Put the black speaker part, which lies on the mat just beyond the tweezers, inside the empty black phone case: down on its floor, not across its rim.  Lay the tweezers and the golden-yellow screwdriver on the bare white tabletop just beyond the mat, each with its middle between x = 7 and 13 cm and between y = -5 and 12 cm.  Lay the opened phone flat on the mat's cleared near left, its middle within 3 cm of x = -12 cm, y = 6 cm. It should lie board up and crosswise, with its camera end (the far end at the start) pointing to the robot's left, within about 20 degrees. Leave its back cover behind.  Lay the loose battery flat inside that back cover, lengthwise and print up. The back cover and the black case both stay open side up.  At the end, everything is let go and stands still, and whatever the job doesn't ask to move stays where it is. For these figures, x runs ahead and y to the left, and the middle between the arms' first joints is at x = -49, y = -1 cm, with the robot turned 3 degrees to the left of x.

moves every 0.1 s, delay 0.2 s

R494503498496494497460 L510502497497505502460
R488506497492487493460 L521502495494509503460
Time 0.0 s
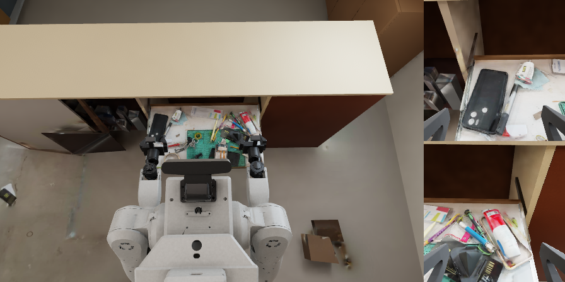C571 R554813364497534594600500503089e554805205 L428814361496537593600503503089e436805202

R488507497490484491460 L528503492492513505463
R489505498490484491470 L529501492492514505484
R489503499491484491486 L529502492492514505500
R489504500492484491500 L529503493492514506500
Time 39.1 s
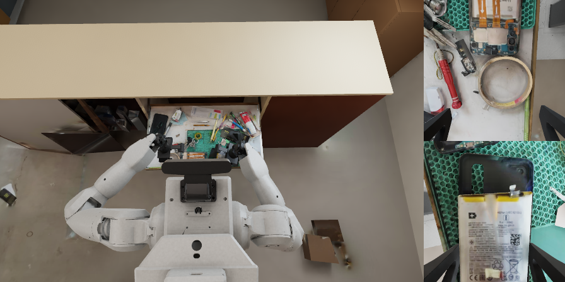C571 R522847343466594507521500598066e586807241 L446832342516599499499499400085e366783261

R500503500
R500506501500499500490
R500507501
R501508501
R500508500
R500506500
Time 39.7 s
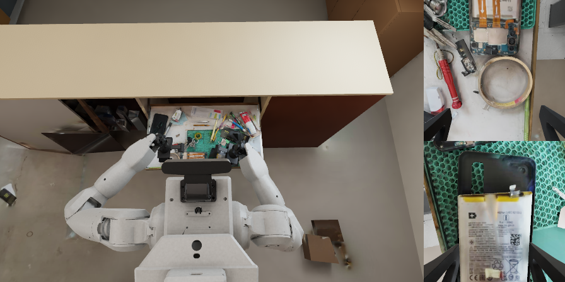C571 R523848343465594507520500598066e586807241 L446832342516599499499499400085e366783261

R500504500
R500502499
hold
hold
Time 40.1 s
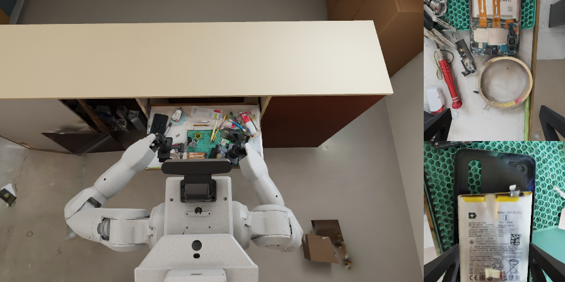C571 R523850343465594507520500598066e585807241 L446832342516599499499499400085e366783261

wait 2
R500501500499500500514
R500500500500500500506
R501488501500500500505
R501476499
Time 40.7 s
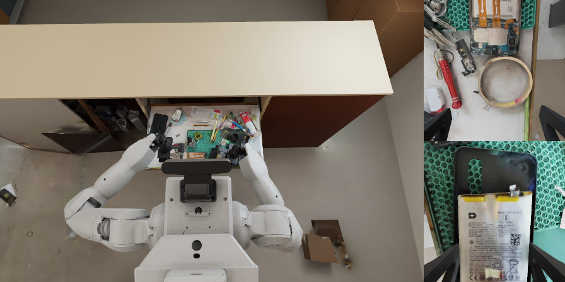C571 R523850343466594507520500598069e585807241 L446832342516599499499499400085e366783261

R511462497
R523455497
R530464497
R528478494
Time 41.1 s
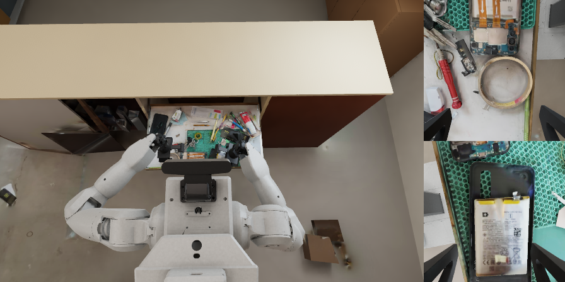C571 R525837341464593506520502598071e589806241 L446832342516599499499499400085e366783261

R516492494
R505500494e511495499
Re507497502
hold
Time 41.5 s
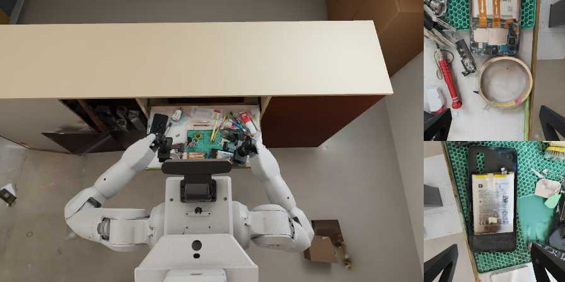C571 R532831340464593507520501598071e596803241 L446832342516599499499499400085e366783261

R502500501
R502500501
hold
hold
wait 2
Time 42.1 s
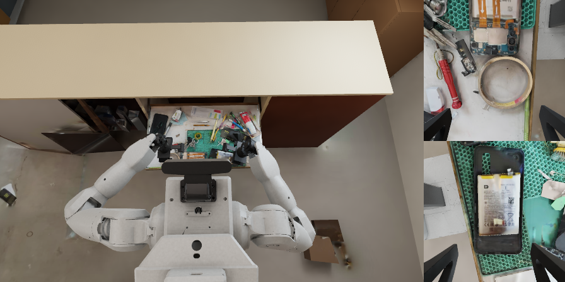C571 R532832339465593506519501598071e597802241 L446832342516599499499499400085e366783261

hold
hold
hold
hold
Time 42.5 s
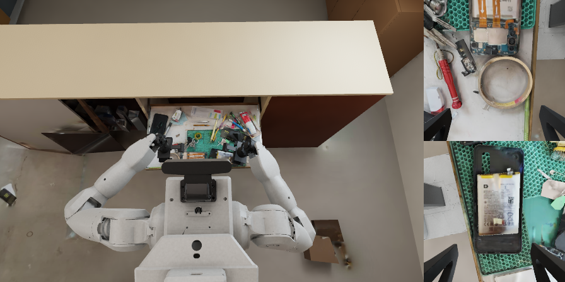C571 R532832339465593506520501598071e597802241 L446832342516599499499499400085e366783261

hold
hold
hold
hold
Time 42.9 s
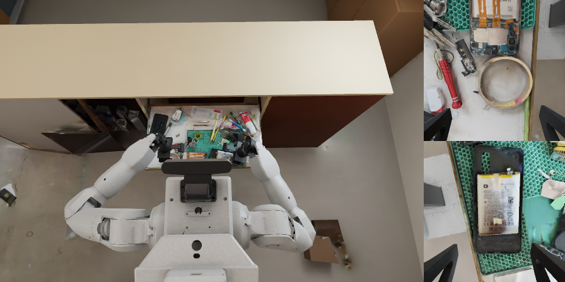C571 R532832339465593506520501598071e597802241 L446832342516599499499499400085e366783261

done
